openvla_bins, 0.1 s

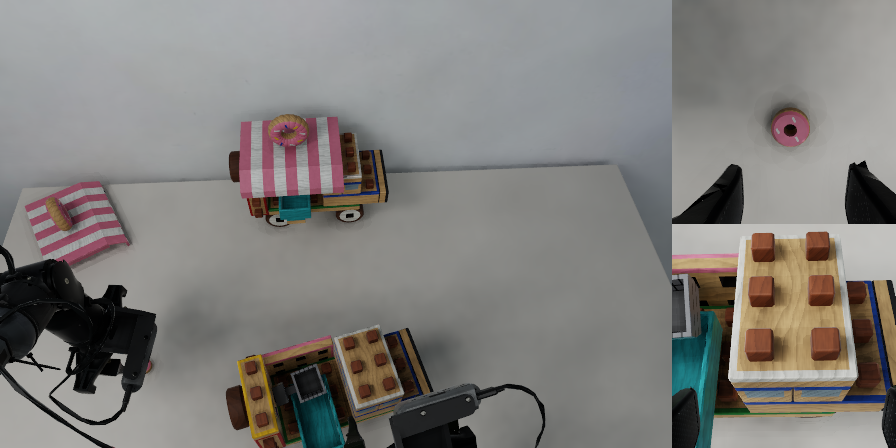R 61 229 597, -22 -24 95, 96 -23 16, 78. L -307 188 738, 8 52 85, -9 85 -52, 44. Camera 800, 0 -54 -84

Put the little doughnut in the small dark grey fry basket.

128 128 128 128 128 128 203 127 129 129 129 126 115 112
